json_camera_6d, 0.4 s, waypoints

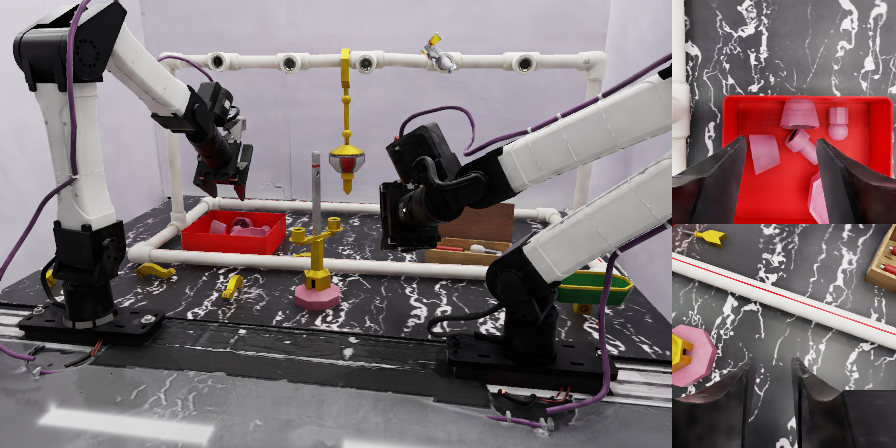R 95 31 818, -24 14 96, 97 -2 24, 30. L -232 -70 1087, 12 37 92, 99 6 -15, 60. Camera 383, 0 -95 -31
{"right": {"position": [0.095, 0.031, 0.818], "rotation": [-0.054, -0.990, 0.131, 0.970, -0.021, 0.243], "gripper": 0.030}, "left": {"position": [-0.232, -0.070, 1.087], "rotation": [0.110, -0.926, 0.361, 0.987, 0.059, -0.149], "gripper": 0.060}}

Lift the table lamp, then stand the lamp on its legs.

{"right": {"position": [0.021, 0.016, 0.787], "rotation": [-0.096, -0.990, -0.107, 0.853, -0.137, 0.503], "gripper": 0.031}, "left": {"position": [-0.232, -0.070, 1.087], "rotation": [0.110, -0.926, 0.361, 0.987, 0.059, -0.148], "gripper": 0.060}}
